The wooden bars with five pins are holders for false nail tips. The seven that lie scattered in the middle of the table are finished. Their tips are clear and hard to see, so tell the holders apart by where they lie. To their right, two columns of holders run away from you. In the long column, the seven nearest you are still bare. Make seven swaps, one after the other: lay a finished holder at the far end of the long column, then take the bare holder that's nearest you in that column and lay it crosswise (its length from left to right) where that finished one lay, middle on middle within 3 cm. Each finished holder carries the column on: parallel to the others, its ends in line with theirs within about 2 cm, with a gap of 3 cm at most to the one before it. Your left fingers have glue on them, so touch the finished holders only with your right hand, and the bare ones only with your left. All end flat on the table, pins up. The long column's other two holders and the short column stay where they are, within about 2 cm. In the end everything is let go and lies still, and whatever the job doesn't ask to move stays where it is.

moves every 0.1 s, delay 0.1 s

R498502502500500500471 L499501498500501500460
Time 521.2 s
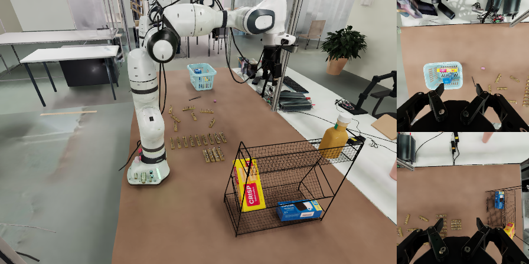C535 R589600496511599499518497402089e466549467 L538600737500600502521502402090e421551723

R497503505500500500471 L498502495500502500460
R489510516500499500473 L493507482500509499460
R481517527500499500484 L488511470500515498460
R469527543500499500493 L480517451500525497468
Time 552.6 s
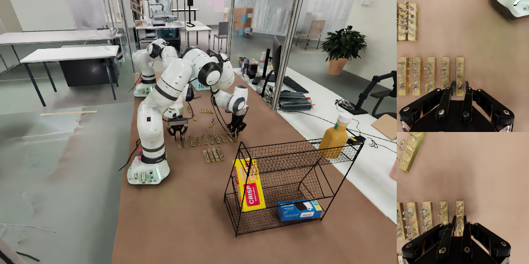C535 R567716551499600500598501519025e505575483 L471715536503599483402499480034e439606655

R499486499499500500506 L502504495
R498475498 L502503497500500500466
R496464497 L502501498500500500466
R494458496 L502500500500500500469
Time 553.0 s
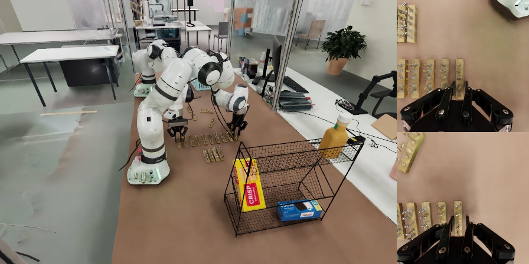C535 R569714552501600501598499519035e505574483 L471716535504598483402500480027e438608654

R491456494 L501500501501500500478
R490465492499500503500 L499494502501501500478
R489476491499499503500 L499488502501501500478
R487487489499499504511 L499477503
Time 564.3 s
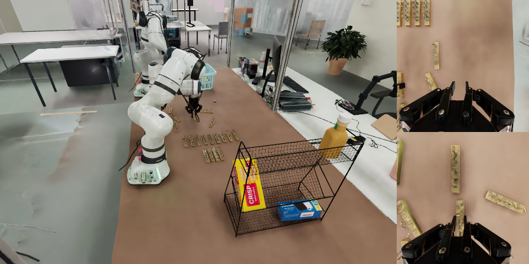C535 R494717615500600500597500526022e486583518 L432699595504598483402500479034e418555690

R500489498499500500478
R500476498499500500478
R499465496
R502457490
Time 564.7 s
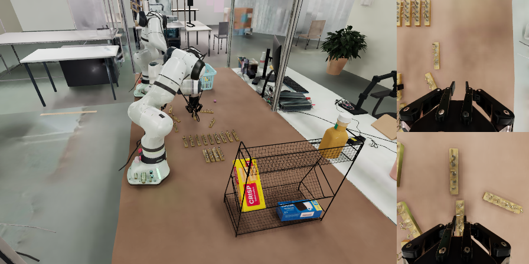C535 R495715617500600502597499525022e485582517 L432699595504598483402500479034e418555690

R506453483
R521462469497500502490
R533473457497500502490
R548485441497499503490 L503500496
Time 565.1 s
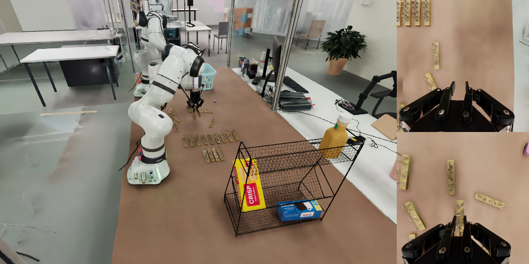C535 R499705617502600502597497523022e485578513 L432699595504598483402500479034e419555690

R556492431497499503490 L507500493
R560493428498499503490 L518500479
R561493429499499503490 L529502467
R559492431 L544504451
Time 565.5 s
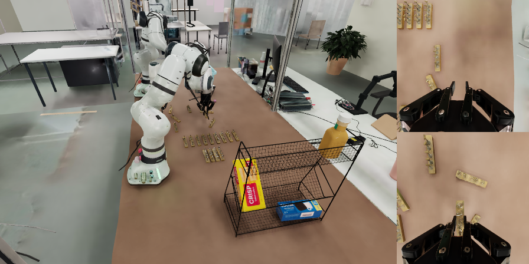C535 R520704601501600499598499521022e490574505 L434698592504598481402500479034e420557689

R559492433 L555507440
R558492434501498501490 L562510432503502500500
R558492435 L563513427503503500500
R558493436501499501490 L564515425503503499500
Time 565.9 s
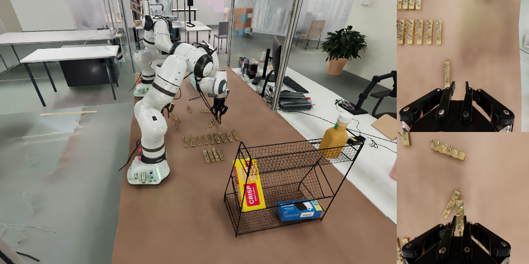C535 R542704583501600499598499520022e495572496 L449697576503598480403499477034e429564682

R558494437 L565516423503503499500
R558499440 L564520424504502498500
R558503443502499502490 L564524424504502498500
R550507454502499502490 L557528433504502497500
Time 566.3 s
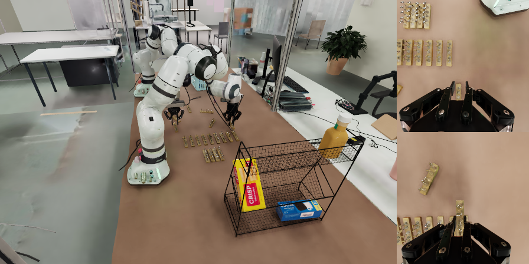C535 R563704564502600498598499518022e500572488 L467698555502598480402497478034e439580672

R543512465503499503490 L550530440503502497500
R526513481503498503490 L537527457503501497500
R514512492503497503490 L526522471503501497500
R505507500503497503490 L517514483503501497500
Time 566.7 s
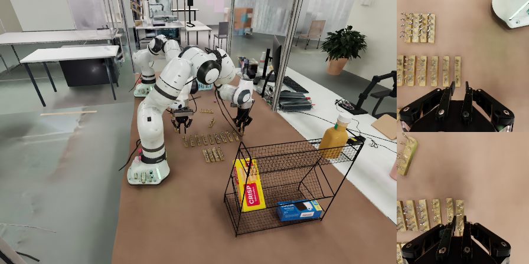C535 R577707552502600497599499517022e504574484 L479705540501598480402496479034e442599661

R500503503503497502490 L512507491503502496500
R499499503503497502490 L509502496504502496500
R498498502503497502490 L507500499504502496500
R498498502502498502490 L506500501504502496500
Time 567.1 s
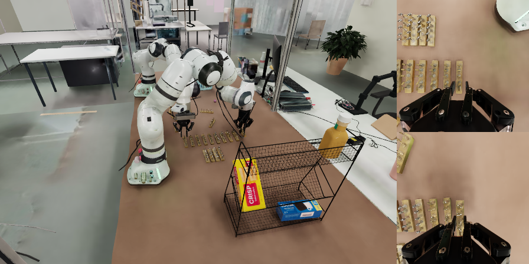C535 R578709552501600498598499517022e506576484 L481707537500598480402496478034e442605658

R498498502502498502490 L505501501504502496500
R498498501502498502490 L504502501503501496500
R498499500 L503502500502501497500
R498499500 L502502501
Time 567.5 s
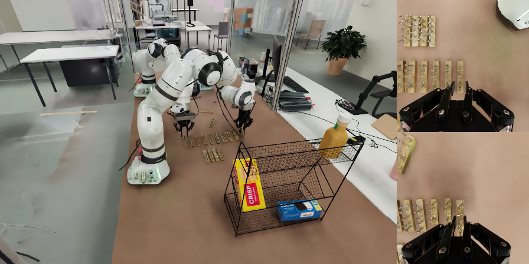C535 R578708552500600499598500519022e506576484 L482707537502598482402499480034e441606657

L502501501
R498500500 L502500502
R498500499
R498501499
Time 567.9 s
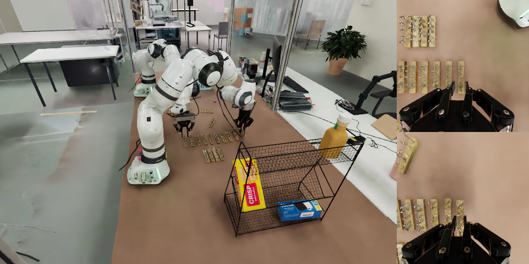C535 R578708552499600500598501520022e506576484 L482707537504598483402500480034e441606656

R498501499
R498501499
R498500499
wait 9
R501506499
R503514499
R503520499
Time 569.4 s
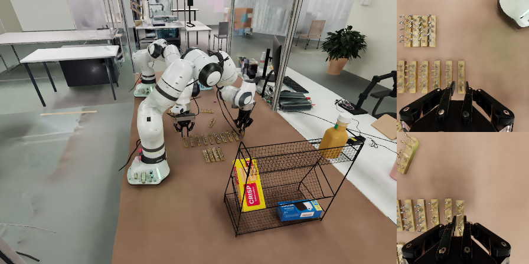C535 R577709552499600500598501520022e506576484 L482708537503598483402500480034e441606656

R504526500
R506523501 L500507500
R509519503 L500515500
R511513504501500496490 L500522500
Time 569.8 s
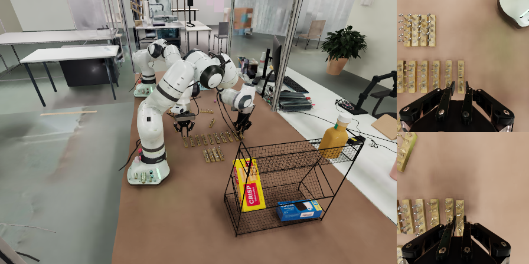C535 R575714551496600499598504519022e508578484 L482708537503599483402500480034e441607656

R512508505500500496490 L502526498
R512505505500500496490 L503525496
R511504504500500496490 L505522495
R511504504500500496490 L505515494
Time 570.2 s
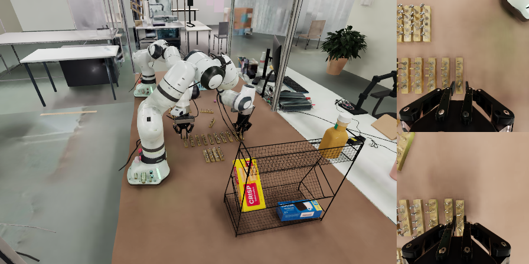C535 R575716551496600500598504519022e509579484 L481713539502599484402499480034e442608656

R511504504500500496490 L506510493
R509504504500500497490 L506506493
R506504504 L507505493
R504502503500501499514 L507505493
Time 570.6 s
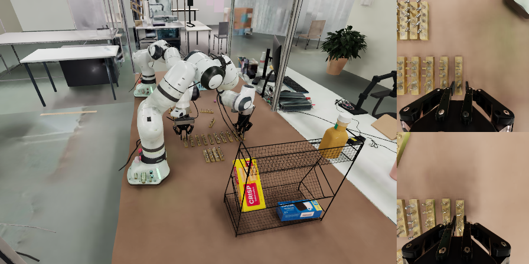C535 R577716551499600500598501520022e509579485 L480715539502599484402499480034e442609656

R503501502500501499513 L507505493
R502494501500501500513 L506505494
R500488500500500500506 L504505494
R499477499 L502503495500501499466
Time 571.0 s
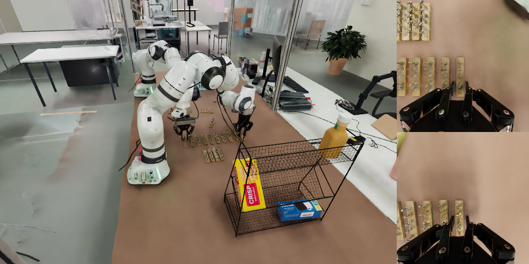C535 R579716553500600500598500519035e509580485 L482716538503599483402499480034e442610656

R497467498 L500501496500501499466
R494460497 L500500498500501499469
R491456495 L500500500500501500478
R488464493499500504500 L500494502501500500478
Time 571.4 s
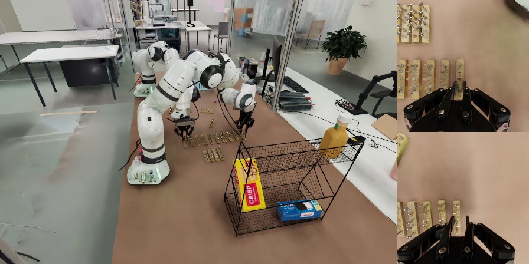C535 R581710554503600501598497519035e507578485 L482716537504598483402500480022e441611655

R487474491499500504500 L500487502500500500478
R486484490499500504511 L500475502
R485491490499499505511 L499464503
R483494491499499505509 L498457510
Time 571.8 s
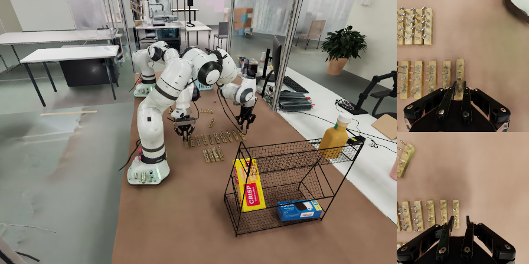C535 R582703555504600501598496518041e505575484 L483714536505598482402501480022e441611655

R482495493499499505500 L496455519
R472494500499501505500 L496465542503500503490
R462495507499502505500 L497476562504500504490
R444495519499504504500 L499486586504499504490
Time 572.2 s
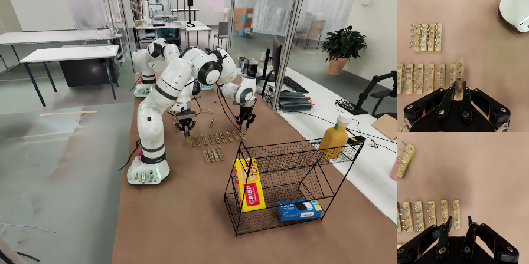C535 R581703556503600501598497518046e504575485 L486704537507598480402503480022e442603658

R431494528499506504500 L499491600502499504490
R421492534499507503500 L497493610502499503490
R419491536499507502500 L494493616502500503490
R428491529500507501500 L492492618502501503490
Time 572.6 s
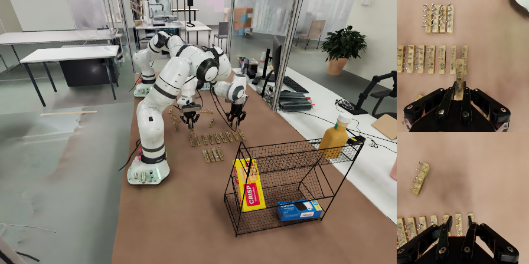C535 R564704567501600500599499513046e501573489 L492703559506598481403502477022e447589671

R439491521500506501500 L490491618502501502490
R458492507500505501500 L489491616
R473493498500504501500 L488491614
R484494492500503501500 L487493605502501502490
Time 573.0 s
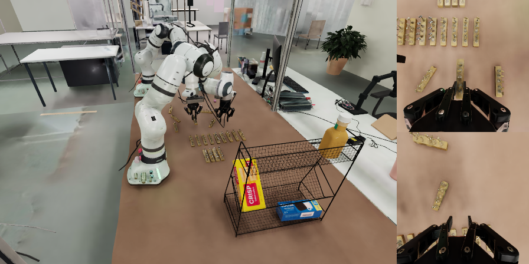C535 R548703577501600500600499508046e495570493 L497703588506598482403501476022e447575688

R489495489 L486494597
R490495489 L484502575
R490495489 L482509556
R491495490 L480517534
